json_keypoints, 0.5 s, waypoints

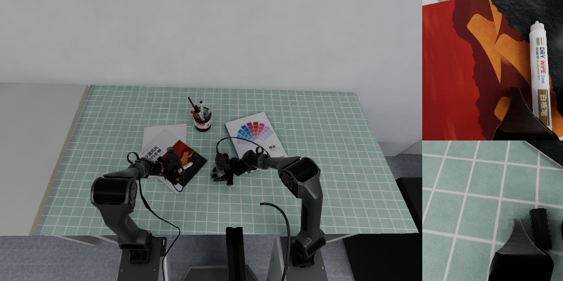R 286 21 12, -10 65 -76, 99 14 -1, 39. L 300 195 17, 30 -43 -85, -81 -58 1, 39. Camera -101 33 949, 52 1 -86, 2 -100 0
{"right": {"points": [298.1, -56.1, 103.1, 257.0, 17.4, 12.5, 315.7, 25.5, 11.9]}, "left": {"points": [264.0, 247.2, 118.8, 275.9, 178.1, 17.1, 323.9, 212.7, 16.4]}}

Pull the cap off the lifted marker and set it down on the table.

{"right": {"points": [299.1, -62.0, 152.1, 257.3, 10.6, 61.1, 316.8, 18.8, 60.1]}, "left": {"points": [259.9, 254.2, 168.5, 271.4, 185.6, 66.3, 319.4, 220.8, 65.4]}}
